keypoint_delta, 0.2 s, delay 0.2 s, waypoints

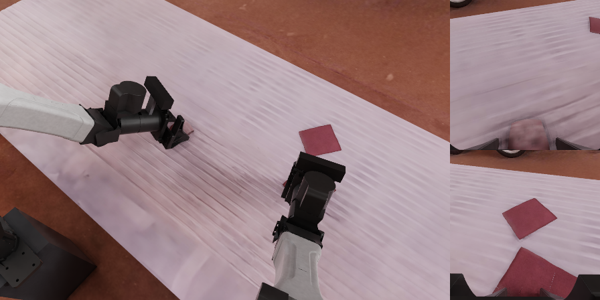R 196 682 307, 31 48 82, 93 2 -37, 43. L -130 682 481, 71 51 47, 55 0 -83, 74. Camera 698, 0 86 52, 100 0 0

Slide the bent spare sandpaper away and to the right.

R569525503498511496506509492 L500502499499499500498501499
